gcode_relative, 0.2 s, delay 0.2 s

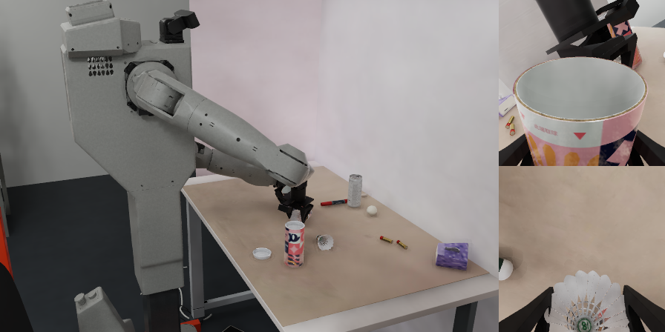R 524 -113 75, 5 11 -99, -50 86 8, 57. L 564 -16 110, -14 -99 -5, -86 15 -48, 67. Camera -334 -1689 941, 36 87 -34, 92 -39 0

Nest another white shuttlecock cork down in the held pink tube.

T1 G91 G1 X-11.9 Y6.4 Z25.3 A-1.0 B7.9 C-4.1 S56.3
T2 G91 G1 X0.0 Y0.0 Z0.0 A0.0 B0.0 C0.0 S60.7
